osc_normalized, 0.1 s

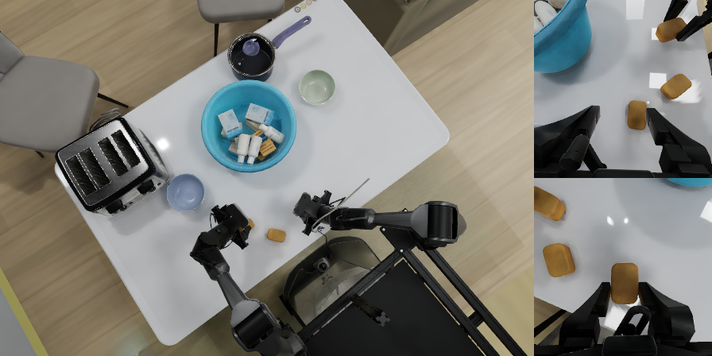R 291 -24 48, 32 14 -94, 39 -92 0, 40. L 403 176 81, 10 -52 -85, -99 -1 -11, 67. Camera 299 137 1258, 13 -10 -99, -61 -80 0

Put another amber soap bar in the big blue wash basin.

[0.007, -0.003, 0.021, 0.000, 0.000, 0.000, 0.25, -0.011, 0.006, -0.007, 0.009, 0.002, -0.015, -0.54]
